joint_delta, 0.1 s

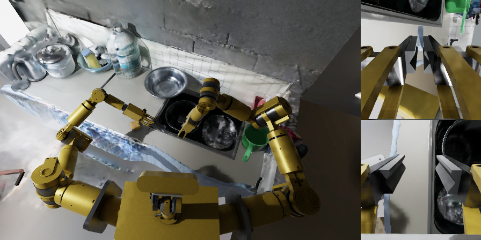R joints 8 90 32 -71 75 108 11, 378 -18 385, 22 24 -94, 93 -34 13, 44. L joints 21 60 -42 -72 -107 78 -34, 444 106 295, -17 -83 -54, -16 -51 84, 8. Camera -154 -31 1330, 54 2 -84, 6 -100 1

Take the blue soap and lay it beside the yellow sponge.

R500500500500500500500499 L478425514494567552441492
